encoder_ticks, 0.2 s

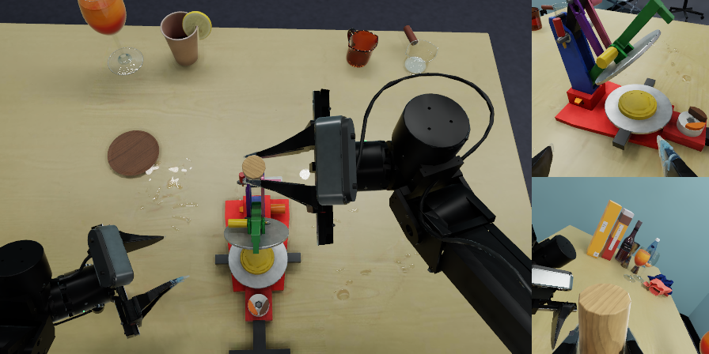R joints 20 101 78 23 -72 -23, 370 -1 313, -2 100 1, 93 2 37, 24. L joints -3 85 30 25 58 26, 319 135 112, 41 -87 -27, -90 -43 0, 68. Camera 158 -11 746, 42 0 -91, -1 -100 0
2278,3200,2938,2312,1234,1781,24,2018,3016,2393,2329,2711,2349,68

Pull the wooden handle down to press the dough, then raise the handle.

2262,3283,3067,2269,1213,1920,0,2018,3016,2393,2329,2711,2349,69
